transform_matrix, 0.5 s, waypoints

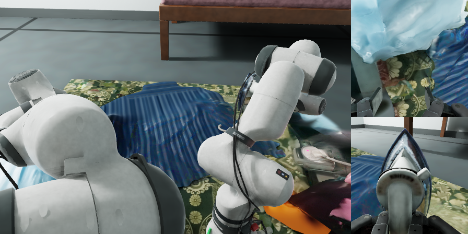R 508 -777 130, 92 11 -37, 12 -99 0, 28. L 304 147 253, -2 -17 -98, 75 -65 10, 70. Camera -325 129 889, 71 -35 -61, -45 -89 0
right matrix: 0.364 0.116 0.924 0.508 0.041 -0.993 0.108 -0.777 0.930 -0.002 -0.366 0.130; gripper: 0.028
left matrix: 0.656 0.754 -0.020 0.304 0.741 -0.649 -0.175 0.147 -0.145 0.100 -0.984 0.253; gripper: 0.070

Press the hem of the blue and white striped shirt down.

right matrix: 0.271 0.117 0.955 0.479 0.034 -0.993 0.112 -0.780 0.962 0.002 -0.274 0.118; gripper: 0.000
left matrix: 0.657 0.754 -0.022 0.304 0.740 -0.649 -0.175 0.146 -0.146 0.099 -0.984 0.253
